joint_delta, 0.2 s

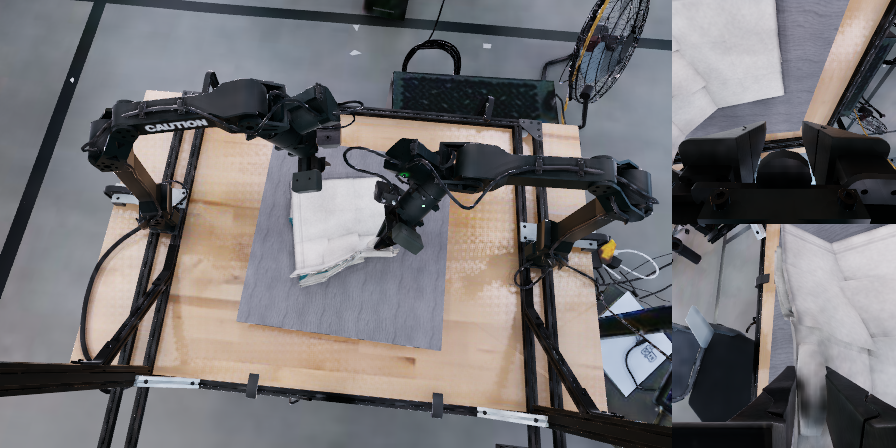R joints -4 92 78 -40 -36 17, -68 -53 233, -54 52 -66, 79 4 -61, 12. L joints 12 96 98 -63 -6 11, 95 68 261, 20 -46 -87, 98 9 18, 31. Camera -305 20 1022, 32 2 -95, 9 -100 1

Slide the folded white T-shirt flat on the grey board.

R475510522475471487488 L499481504485500499501
